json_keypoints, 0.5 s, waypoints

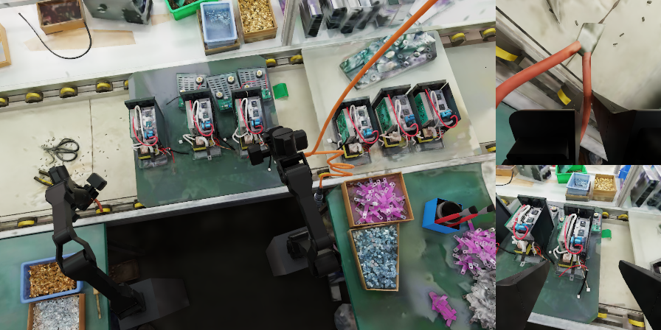R 350 -305 353, 75 -1 -66, 1 -100 2, 86. L 411 366 116, 14 -8 -99, 54 -83 14, 8. Camera -48 -95 1468, 29 -9 -95, -31 -95 0
{"right": {"points": [259.7, -304.4, 432.3, 349.4, -252.2, 352.1, 350.4, -358.1, 354.3]}, "left": {"points": [394.0, 375.2, 234.1, 418.9, 354.4, 117.7, 403.5, 377.8, 113.7]}}

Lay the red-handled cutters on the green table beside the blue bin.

{"right": {"points": [259.6, -304.3, 432.2, 349.5, -252.2, 352.1, 350.4, -358.2, 354.3]}, "left": {"points": [344.6, 386.4, 236.2, 381.3, 390.3, 121.5, 363.4, 398.6, 117.9]}}
